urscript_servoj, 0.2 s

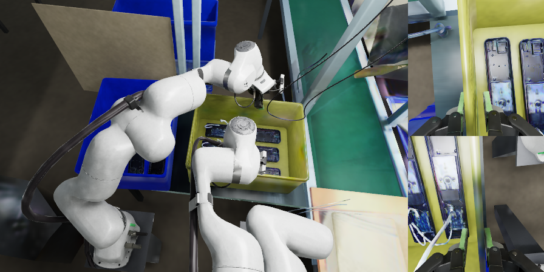R joints -13 -70 48 -163 44 98 95, 216 -133 239, -1 -1 -100, -100 5 1, 22. L joints -36 39 -9 -75 -13 127 60, 553 -264 232, -1 -37 -93, -100 6 -1, 22. Camera -134 -47 1148, 48 2 -88, 9 -100 2
servoj([-0.2217, -1.2190, 0.8313, -2.8454, 0.7734, 1.7074, 1.6558]) # right
rq_move(189) # right
servoj([-0.6207, 0.6797, -0.1561, -1.3030, -0.2338, 2.2130, 1.0538]) # left
rq_move(188) # left

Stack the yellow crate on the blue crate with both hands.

servoj([-0.2238, -1.2264, 0.8298, -2.8322, 0.7734, 1.6980, 1.6610]) # right
rq_move(255) # right
servoj([-0.6209, 0.6791, -0.1580, -1.2797, -0.2384, 2.1853, 1.0407]) # left
rq_move(255) # left
